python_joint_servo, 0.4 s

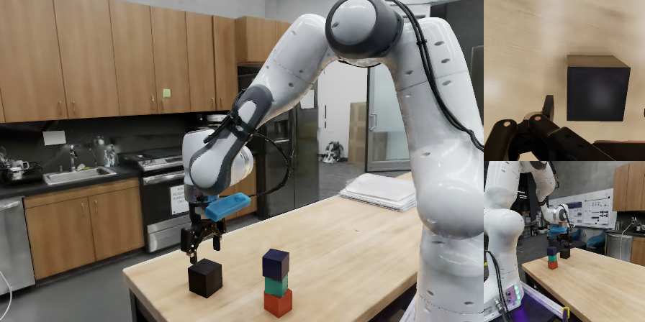R joints 3 16 8 -128 -4 144 10, 539 96 94, -1 -1 -100, -6 100 -1, 89. Camera -61 650 521, 63 -75 -20, -77 -64 -3
arm.servo_j([0.044, 0.271, 0.133, -2.226, -0.076, 2.517, 0.176])
arm.gripper.move(0.089)

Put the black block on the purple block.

arm.servo_j([0.056, 0.384, 0.116, -2.217, -0.097, 2.629, 0.191])
